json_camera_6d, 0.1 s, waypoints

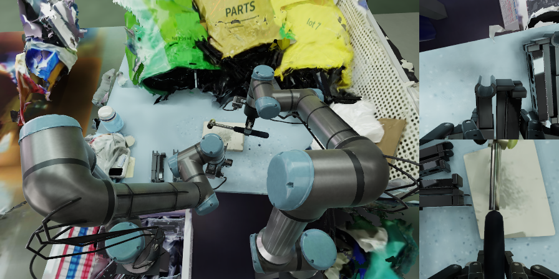R 171 -39 1093, -5 62 78, 28 -74 61, 29. L 30 106 1077, 7 29 95, -96 -22 14, 52. Camera 1038, 0 -53 -85
{"right": {"position": [0.171, -0.039, 1.093], "rotation": [-0.958, -0.251, 0.135, 0.280, -0.739, 0.613], "gripper": 0.029}, "left": {"position": [0.030, 0.106, 1.077], "rotation": [-0.254, 0.931, -0.263, -0.965, -0.224, 0.139], "gripper": 0.052}}

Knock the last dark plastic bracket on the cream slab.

{"right": {"position": [0.156, -0.036, 1.165], "rotation": [-0.983, -0.170, 0.062, 0.182, -0.917, 0.356], "gripper": 0.000}, "left": {"position": [0.030, 0.142, 1.094], "rotation": [-0.065, 0.962, -0.266, -0.998, -0.058, 0.035], "gripper": 0.012}}
